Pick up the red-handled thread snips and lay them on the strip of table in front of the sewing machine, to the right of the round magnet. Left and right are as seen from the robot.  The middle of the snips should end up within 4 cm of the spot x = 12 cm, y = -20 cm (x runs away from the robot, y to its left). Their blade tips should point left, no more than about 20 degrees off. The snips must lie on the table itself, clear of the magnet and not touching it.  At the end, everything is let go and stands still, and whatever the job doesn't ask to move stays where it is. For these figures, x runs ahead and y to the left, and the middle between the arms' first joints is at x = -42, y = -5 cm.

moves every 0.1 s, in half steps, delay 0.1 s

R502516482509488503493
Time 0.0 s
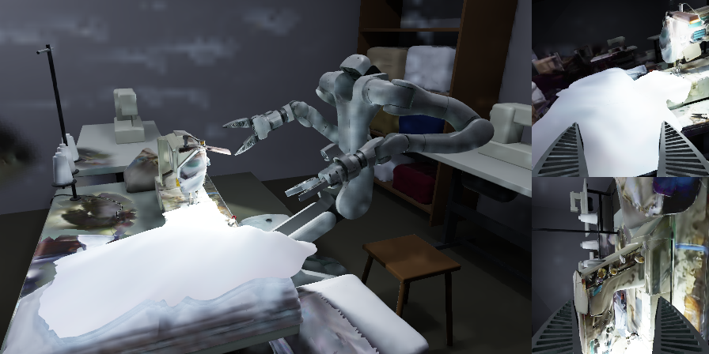C520 R462613664412536469535593509119e613619685 L523631551413537468477527594118e681580572

R507534462518476509493
R511548446526464511488e491518614
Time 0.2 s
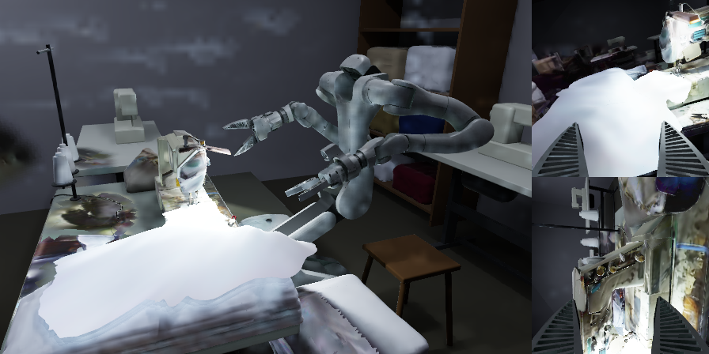C520 R462614662413536466533593514114e613620689 L523631551413537468477527594118e681580572

R515556440529458513491e475520625
R514560437535454515486
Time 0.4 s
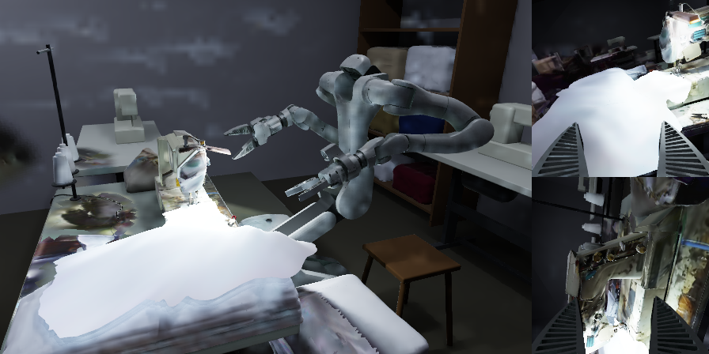C520 R462619656416535458526593527105e611622699 L523631551413537468477527594118e681580572

R515562435537452515490
R512556436536452517486
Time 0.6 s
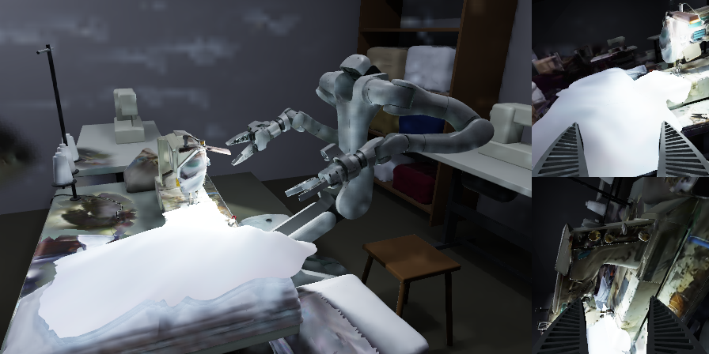C520 R464625650422537449516590542095e606624709 L523631551413537468477527594118e681580572

R511554440534452516490
R509552446536452517486
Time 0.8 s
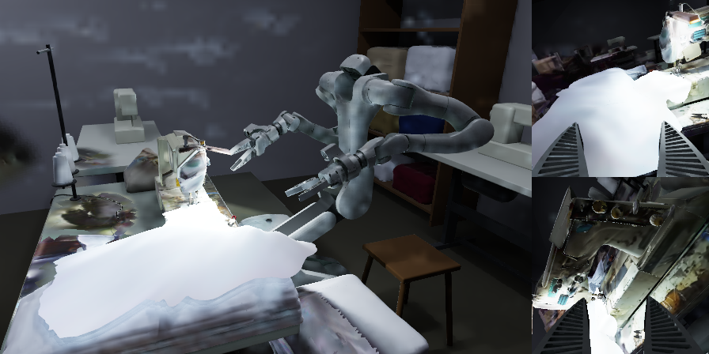C520 R465631643429539441502584554085e599626717 L523631551413537468477527594118e681580572

R505550449536454517490
R504548453536454517486
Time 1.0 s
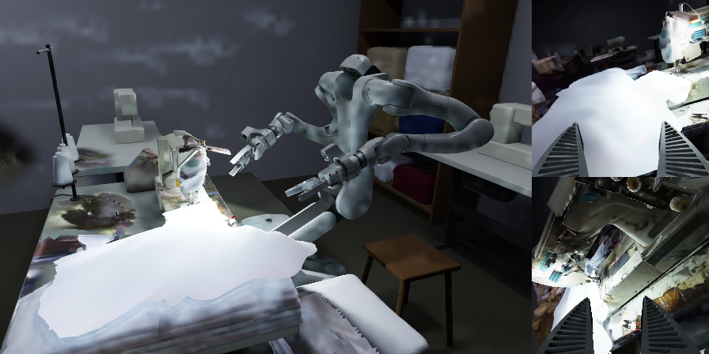C520 R466635639435542436492579561077e592627723 L523631551413537468477527594118e681580572

R504548453536452517490
R502544458536452517485
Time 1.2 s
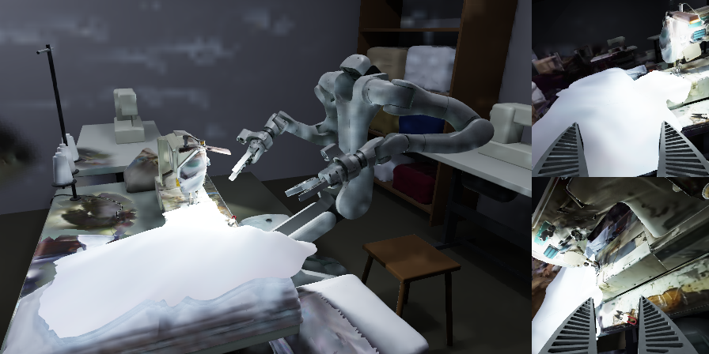C520 R467641634444547432477570568066e581627728 L523631551413537468477527594118e681580572

R499542461536452519490
R496540464536454519489
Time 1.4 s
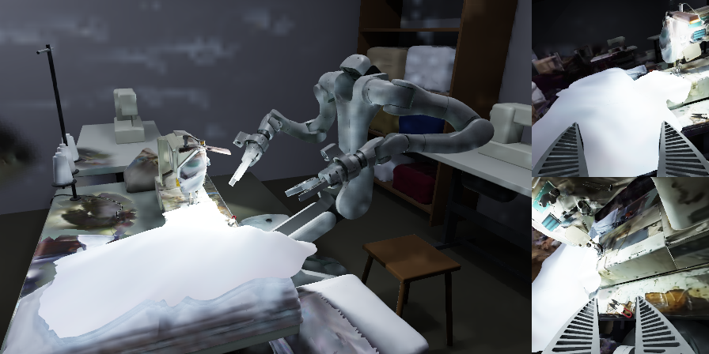C520 R469647627456554429457557570053e566625732 L523631551413537468477527594118e681580572

R494536468536454519494
R489530473535454521500e366444514
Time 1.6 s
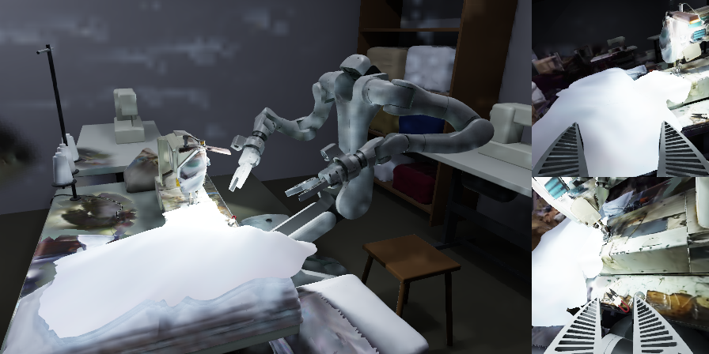C520 R470652623465561429443546568046e553622734 L523631551413537468477527594118e681580572

R485528476535454521500e366434506
R478522486535458521500
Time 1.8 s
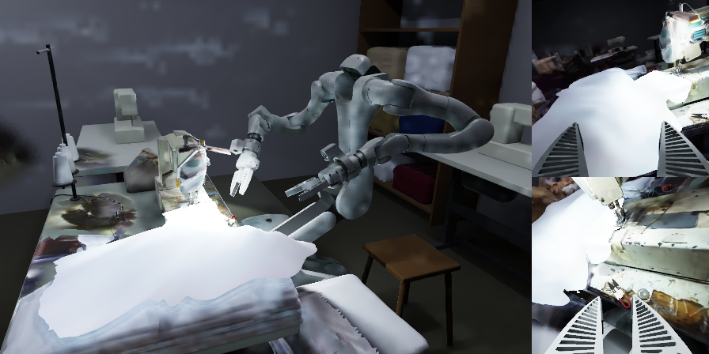C520 R472657619474568431429535561044e541618734 L523631551413537468477527594118e681580572

R473514486533460520500
R479510482529460519500e398444464
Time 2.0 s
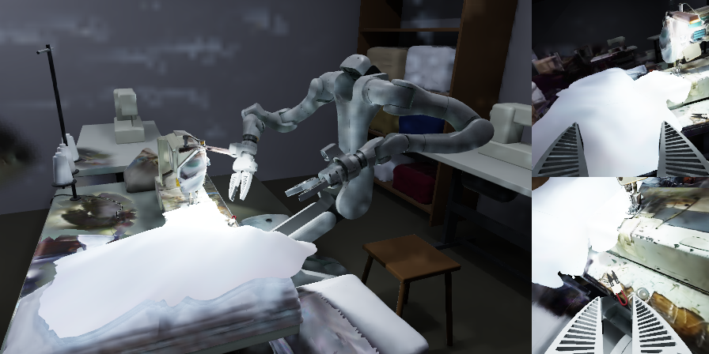C520 R472661617480575437418522553044e529613731 L523631551413537468477527594118e681580572

R480506480526462518500e408440465
R468500489523468519500
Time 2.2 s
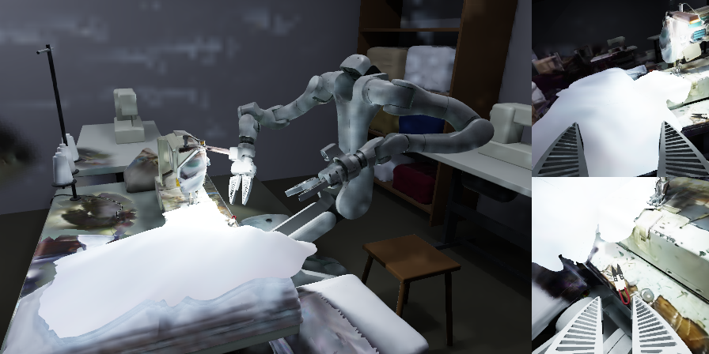C520 R473665615486580442410514541044e520608727 L523631551413537468477527594118e681580572

R477500488524470517500
R485506482518478510500e446454468
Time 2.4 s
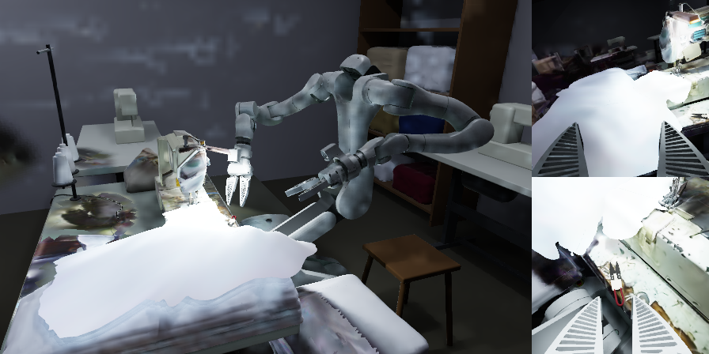C520 R471666614487583447406507534044e515604725 L523631551413537468477527594118e681580572

R485508478510486508500e458458481
R480496484502494505500
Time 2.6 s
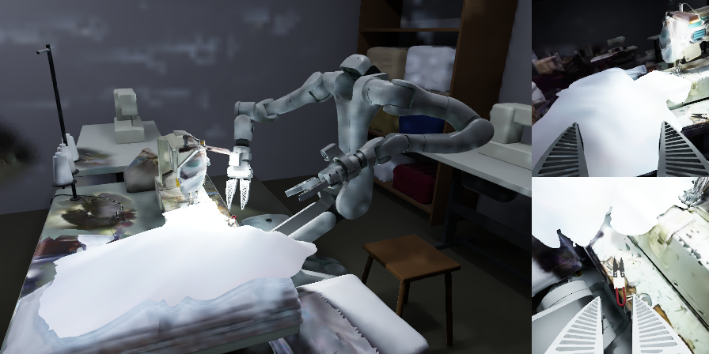C520 R471669613489588453403501524044e509600721 L523631551413537468477527594118e681580572

R484490492
R493496495
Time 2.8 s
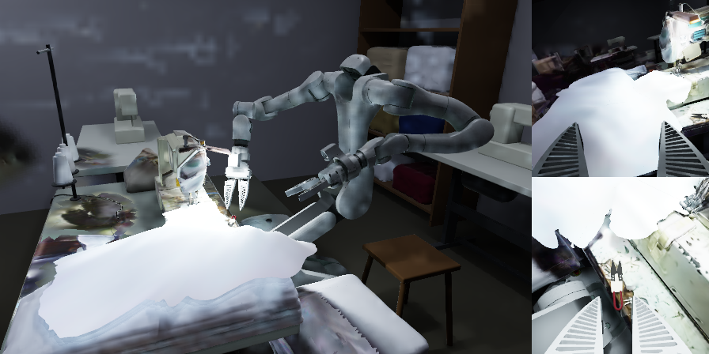C520 R470669612489588453403500522044e507597720 L523631551413537468477527594118e681580572

hold
hold
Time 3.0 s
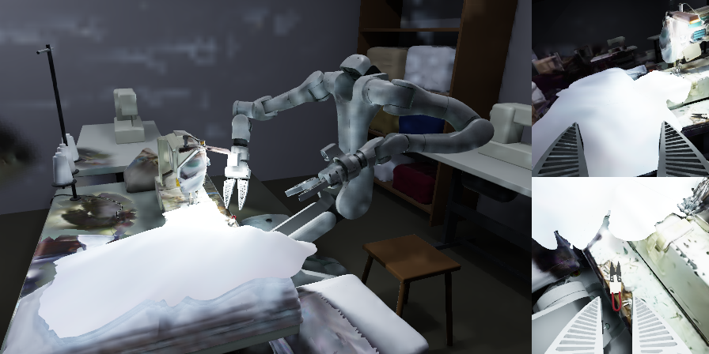C520 R469668611489588453403499522044e507597720 L523631551413537468477527594118e681580572

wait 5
R499502497
R498504493
R500502489
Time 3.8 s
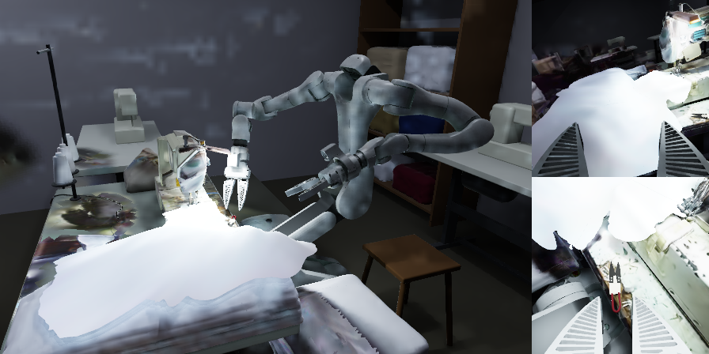C520 R469669611489588453403499522044e506597719 L523631551413537468477527594118e681580572

R499502491e487476506
R498504493e486470510
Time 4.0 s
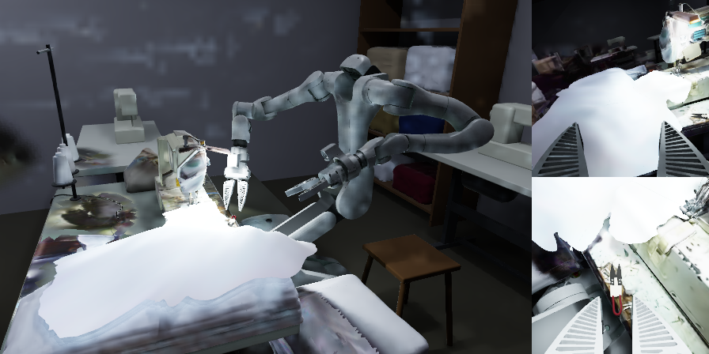C520 R470670610490588453402500522044e506597719 L523631551413537468477527594118e681580572

R482490491
R488496492
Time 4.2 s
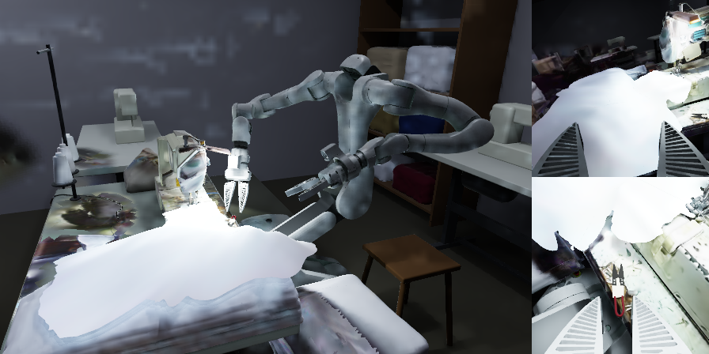C520 R470670609489588453402500522044e505594719 L523631551413537468477527594118e681580572

R501502492
R501502492e492482504
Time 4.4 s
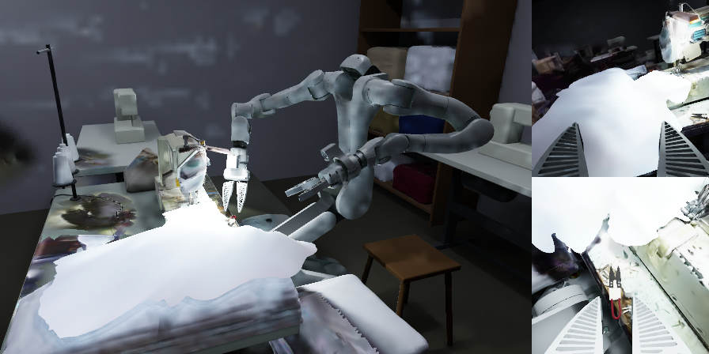C520 R469670608489588453403499522044e504594719 L523631551413537468477527594118e681580572

R499504491e490478505
R487494489
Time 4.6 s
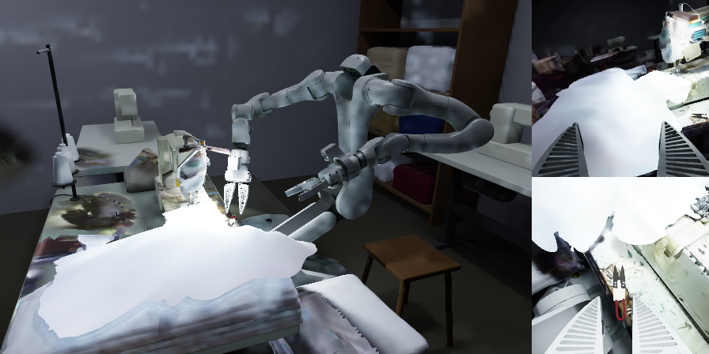C520 R470671607489588453402500522044e503593718 L523631551413537468477527594118e681580572

R493498491
R501504492
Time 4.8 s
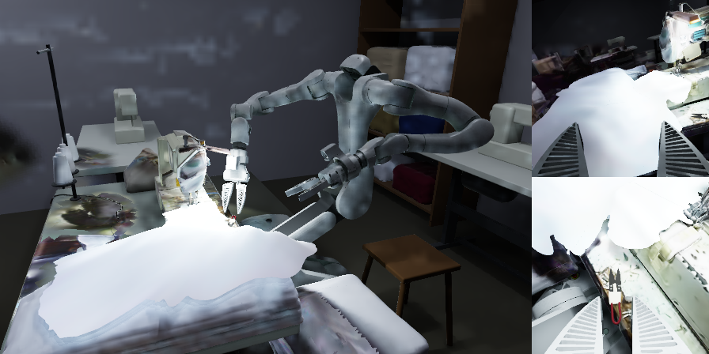C520 R468670607488588453403499522044e502591718 L523631551413537468477527594118e681580572

R501504492498500499500e495486502
R499504491e492484504
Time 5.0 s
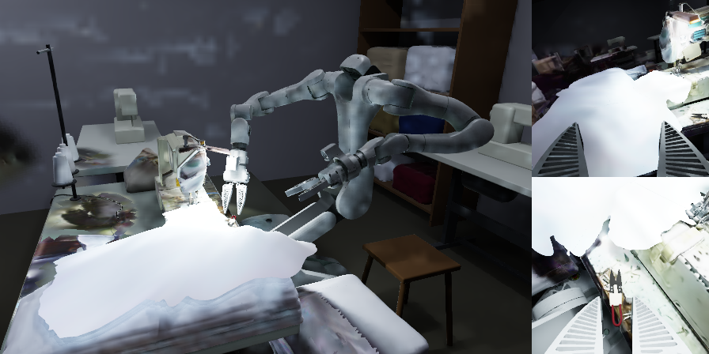C520 R469671606489588453402500522044e502591717 L523631551413537468477527594118e681580572

R490496492
R494500494
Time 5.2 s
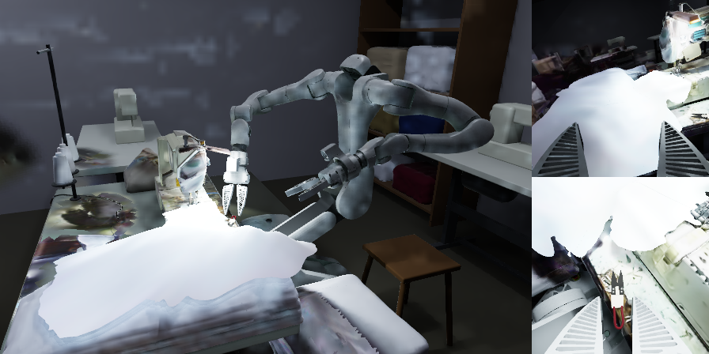C520 R468671605489587452402499522044e501590718 L523631551413537468477527594118e681580572

R501506492
R501508492
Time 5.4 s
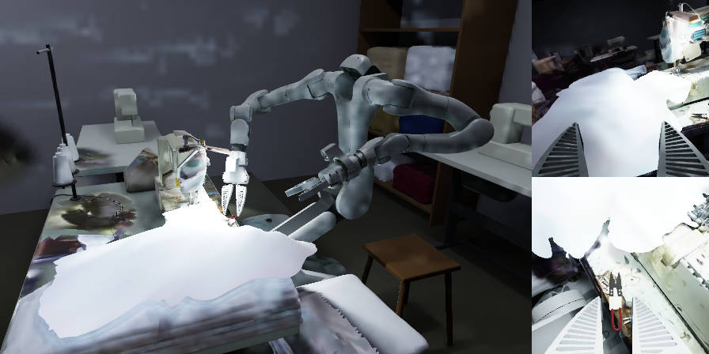C520 R468672604489587452403499522044e501590717 L523631551413537468477527594118e681580572

R501506492499498502500e494488498
R499508496e494488500
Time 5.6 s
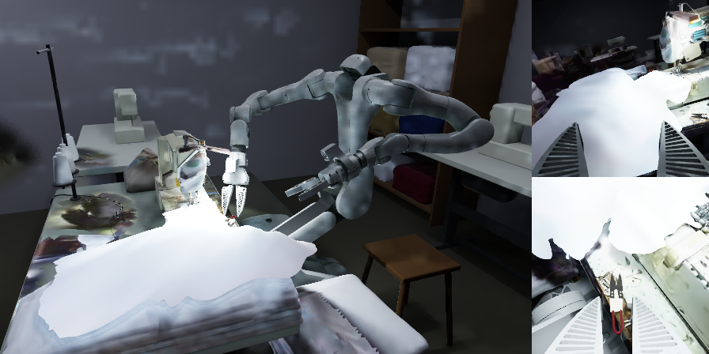C520 R468672603489587452403500522044e501590717 L523631551413537468477527594118e681580572

R492500493
R495506496
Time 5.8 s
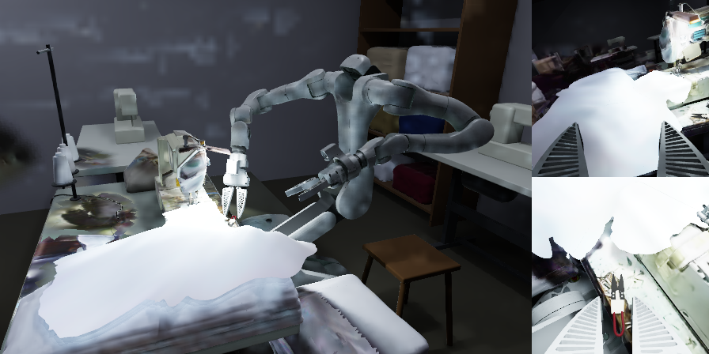C520 R468673603489587452402499521044e501589717 L523631551413537468477527594118e681580572

R499508497
R501508498
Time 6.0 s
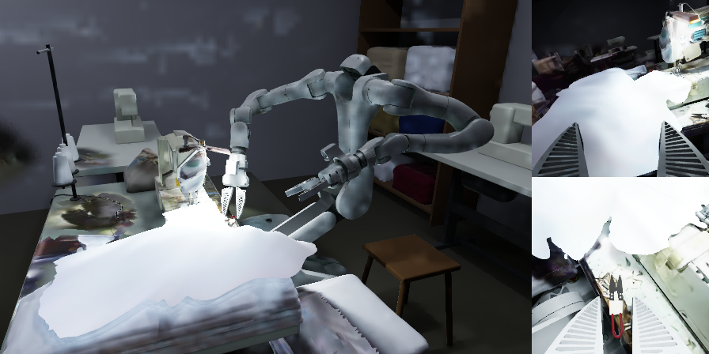C520 R468674602488587452402499521044e500589716 L523631551413537468477527594118e681580572

R502510501
R504512501
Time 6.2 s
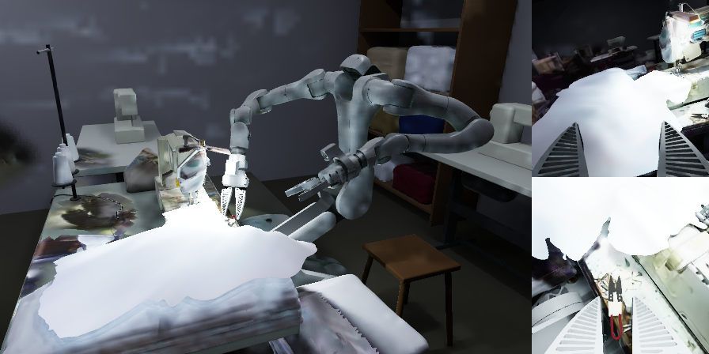C520 R467674602488587452402498521044e501589716 L523631551413537468477527594118e681580572

R504512501
R504510501e496492501
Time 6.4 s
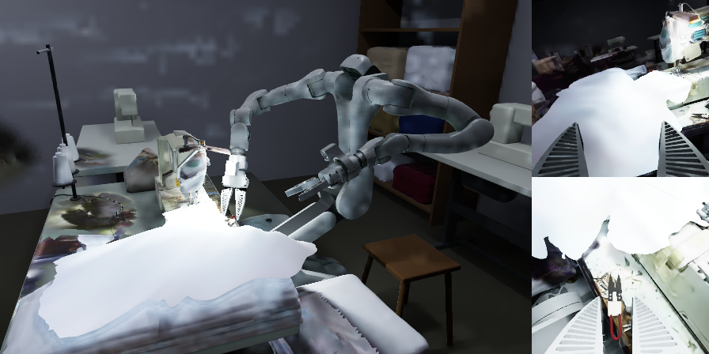C520 R467675602488587452402498522044e501589716 L523631551413537468477527594118e681580572

R504508499e496492501
R497500497
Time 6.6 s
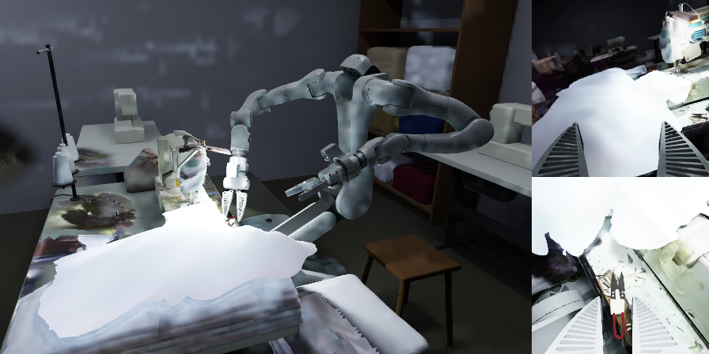C520 R468677602489587452402499521044e501589716 L523631551413537468477527594118e681580572

R497504501
R499506502
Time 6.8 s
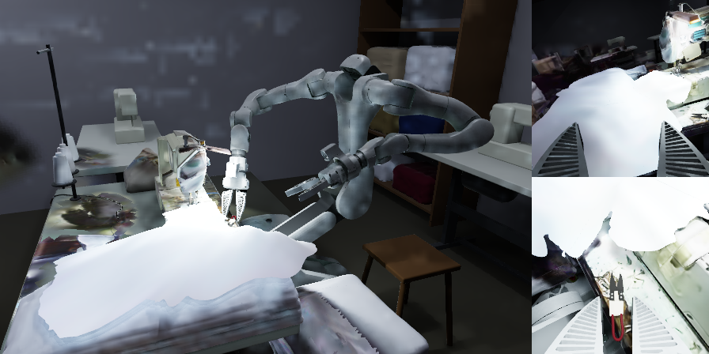C520 R468676602488587452402499521044e500589716 L523631551413537468477527594118e681580572

R499508502
R501510503
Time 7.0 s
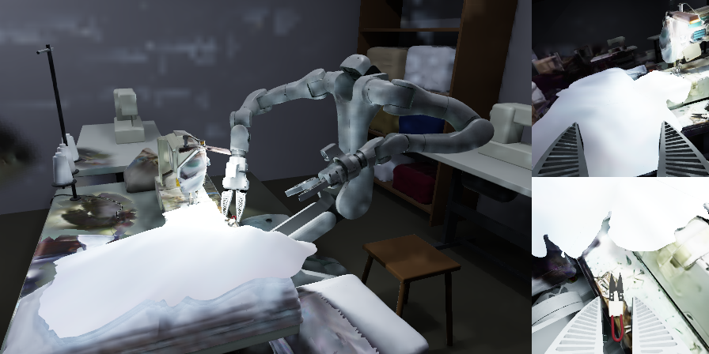C520 R467677602488587452402498521044e500589716 L523631551413537468477527594118e681580572

R504510501
R504510501
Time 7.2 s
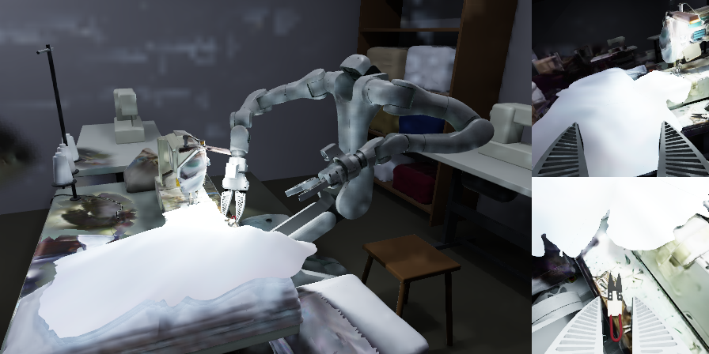C520 R467677602488587452402498522044e500589716 L523631551413537468477527594118e681580572

R500500500
hold
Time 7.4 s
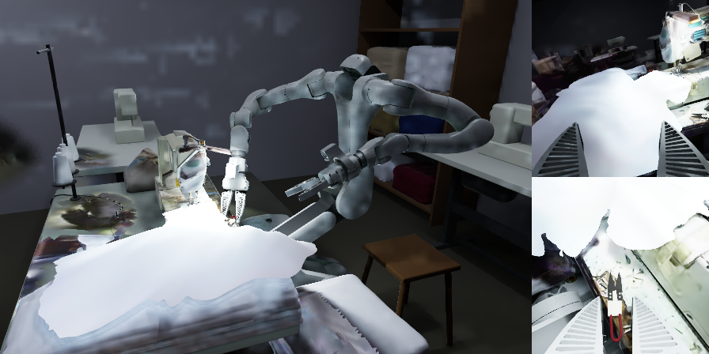C520 R467677602488587452402498521044e501589716 L523631551413537468477527594118e681580572

R501500503
R501498503
